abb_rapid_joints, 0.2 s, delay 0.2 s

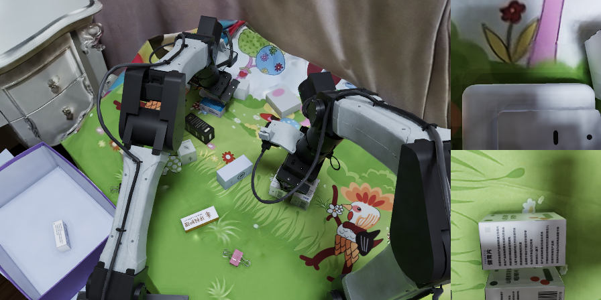R joints 10 88 57 -48 -8 -53, 287 -118 87, 16 17 -97, 90 -44 7, 92. L joints -11 148 129 -45 3 17, 588 69 31, 42 -13 -90, -47 -88 -9, 95. Camera -118 17 698, 60 2 -80, 4 -100 0
T_ROB_R: MoveAbsJ [10.4,87.6,56.8,-48.3,-8.0,-53.3], vmax, fine, tool0;
T_ROB_R: g_MoveTo 91.8;
T_ROB_L: MoveAbsJ [-11.3,147.9,128.8,-44.9,2.7,17.3], vmax, fine, tool0;
T_ROB_L: g_MoveTo 94.5;

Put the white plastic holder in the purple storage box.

T_ROB_R: MoveAbsJ [10.0,87.1,59.0,-50.6,-8.5,-54.2], vmax, fine, tool0;
T_ROB_R: g_MoveTo 92.6;
T_ROB_L: MoveAbsJ [-11.4,150.7,132.2,-46.3,2.8,17.2], vmax, fine, tool0;
T_ROB_L: g_MoveTo 95.0;
